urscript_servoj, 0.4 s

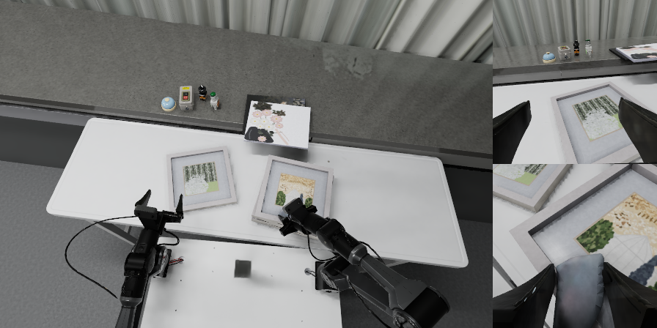R joints 42 55 -20 -1 15 -1, 177 -136 104, 52 44 -73, 64 -77 0, 46. L joints 0 -1 3 -7 13 5, 183 277 167, 99 -5 -15, -7 -100 -7, 100. Camera -110 6 1001, 46 1 -89, 7 -100 2
servoj([0.7279, 0.9575, -0.3420, -0.0170, 0.2654, -0.0135]) # right
rq_move(138) # right
servoj([0.0015, -0.0124, 0.0570, -0.1147, 0.2292, 0.0809]) # left
rq_move(0) # left

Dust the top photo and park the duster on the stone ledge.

servoj([0.6526, 1.0180, -0.5657, -0.0120, 0.5254, -0.0426]) # right
rq_move(255) # right
